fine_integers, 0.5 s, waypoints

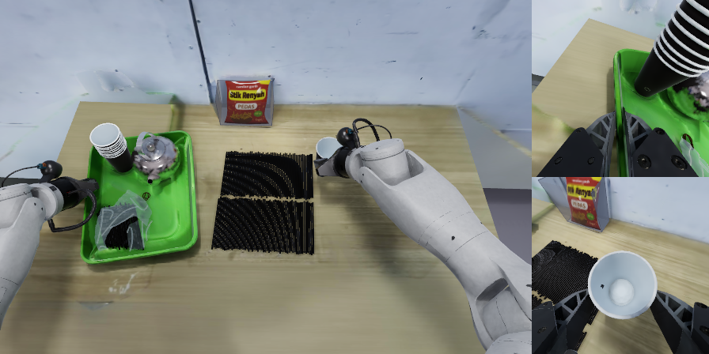R 592 -196 80, 58 27 -77, 40 -91 -1, 65. L 526 422 36, 66 -9 -74, 12 -97 23, 10. Camera 98 -47 832, 50 1 -87, 3 -100 0
59192,-19596,7990,-27597,-5754,-9929,6506,52631,42156,3577,27688,2933,10362,1017

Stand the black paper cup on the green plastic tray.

58671,-17982,9769,-27428,-6018,-10032,5899,52634,42165,3580,27687,2937,10373,0
